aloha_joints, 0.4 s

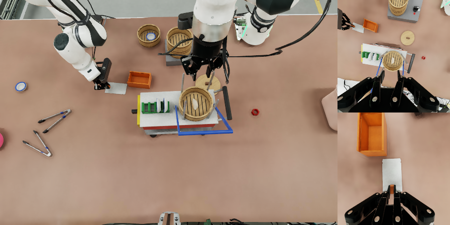R joints -16 12 45 -162 27 178 -82, 327 -336 21, 2 19 -98, 99 -11 0, 14. L joints -24 12 -21 -88 10 104 122, 502 122 403, 11 1 -99, -22 98 -1, 45. Camera 829 27 933, -35 -2 -94, 0 100 -2
[-0.413, 0.213, -0.360, -1.542, 0.179, 1.808, 2.126, 0.51, -0.277, 0.215, 0.780, -2.832, 0.468, 3.111, -1.423, 0.16]

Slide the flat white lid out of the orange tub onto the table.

[-0.410, 0.247, -0.359, -1.531, 0.213, 1.844, 2.203, 0.51, -0.277, 0.215, 0.780, -2.832, 0.468, 3.111, -1.423, 0.00]
